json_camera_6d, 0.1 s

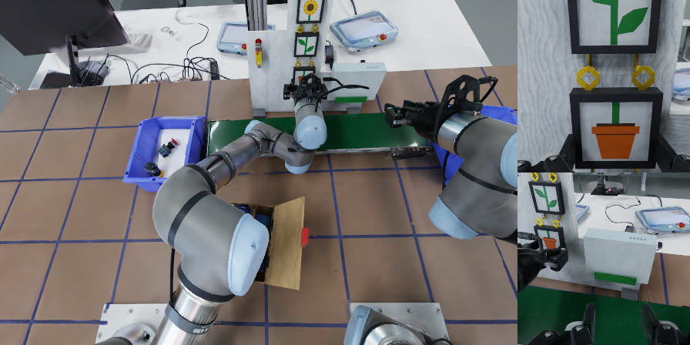R 348 -165 597, -12 -49 86, 98 -19 3, 45. L 154 -316 831, 6 -71 70, 100 1 -7, 72. Camera 814, -6 -41 -91
{"right": {"position": [0.348, -0.165, 0.597], "rotation": [-0.152, -0.849, -0.505, 0.981, -0.193, 0.028], "gripper": 0.045}, "left": {"position": [0.154, -0.316, 0.831], "rotation": [-0.042, -0.701, -0.712, 0.998, 0.011, -0.070], "gripper": 0.072}}

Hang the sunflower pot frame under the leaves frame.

{"right": {"position": [0.348, -0.165, 0.597], "rotation": [-0.153, -0.849, -0.506, 0.981, -0.193, 0.028], "gripper": 0.045}, "left": {"position": [0.153, -0.319, 0.826], "rotation": [-0.036, -0.749, -0.661, 0.997, 0.018, -0.075], "gripper": 0.060}}
